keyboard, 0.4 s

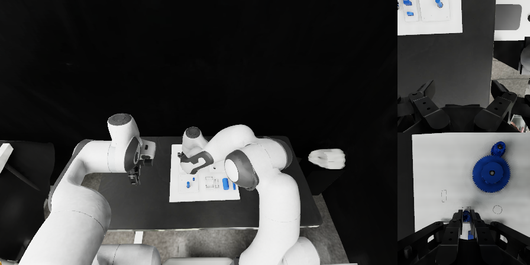R -42 1047 681, -9 98 18, 99 9 5, 11. L -234 786 438, -1 100 -2, 1 -2 -100, 85. Camera 1093, 2 76 65, 100 -2 0

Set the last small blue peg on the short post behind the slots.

R> f1 w2 x11
